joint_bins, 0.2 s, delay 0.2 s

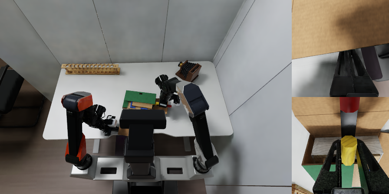R joints 25 125 -85 37 10 127, 340 -106 61, 3 21 -98, -99 14 0, 17. L joints -15 123 -16 -31 -54 78, 176 141 12, -11 -81 -58, -99 12 1, 0. Camera -114 -35 986, 48 2 -88, 2 -100 -1

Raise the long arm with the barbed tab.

128 128 128 128 128 128 0 130 106 107 176 127 132 0
